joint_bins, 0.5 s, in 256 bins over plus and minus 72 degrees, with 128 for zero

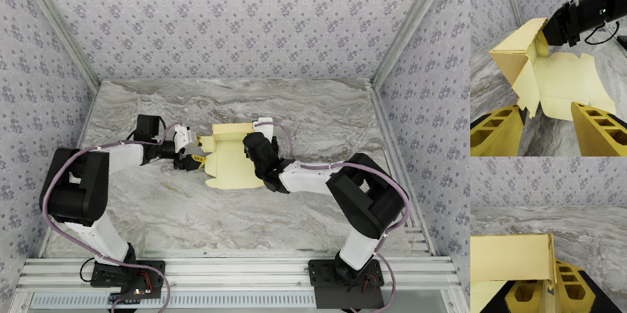R joints 42 102 49 23 36 20, 402 -74 110, 91 3 -41, 3 -100 -1, 5. L joints -10 102 51 0 60 49, 349 108 97, 18 -90 -40, -98 -19 -2, 56. Camera -112 -3 855, 50 1 -86, 0 -100 -1

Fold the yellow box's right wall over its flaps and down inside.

128 128 128 128 128 128 0 110 111 98 176 85 80 127
